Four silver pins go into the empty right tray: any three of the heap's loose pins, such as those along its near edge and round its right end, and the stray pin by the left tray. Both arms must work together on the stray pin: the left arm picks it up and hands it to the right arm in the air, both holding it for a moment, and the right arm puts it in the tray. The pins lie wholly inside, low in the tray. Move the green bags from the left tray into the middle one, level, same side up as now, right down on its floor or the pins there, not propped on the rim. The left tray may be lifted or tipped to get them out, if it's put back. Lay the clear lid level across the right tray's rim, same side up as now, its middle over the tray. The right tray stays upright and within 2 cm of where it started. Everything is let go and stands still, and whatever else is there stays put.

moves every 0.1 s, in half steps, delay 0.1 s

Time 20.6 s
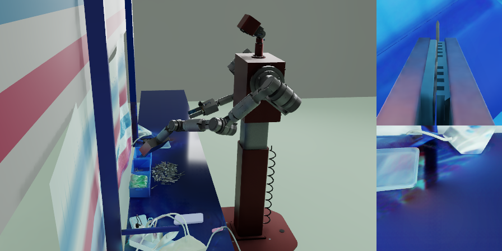C520 R500683794408538491491503600074e635646802 L438712705444572540559500581001e531642636

hold
hold
hold
hold
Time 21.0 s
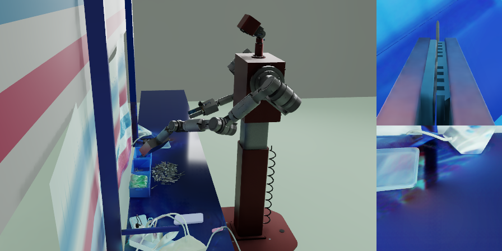C520 R500683794408538491491503600074e635646802 L438712705444572540559501581001e531642636

L500470500500500500540
L498440498500500500540
L499438472490506499540
L503440454482514498521
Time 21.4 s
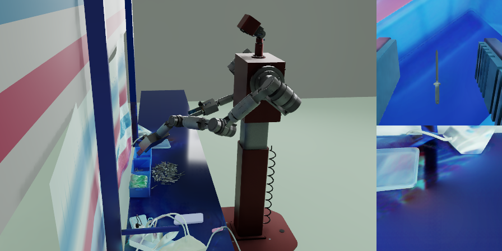C520 R500683794408538491491503600074e635646802 L438704704444572540560501580048e530641632

L505446438476518497505
L506452428472520497500e481474468
L504454422470520495500e483472474
L504454424470518495500
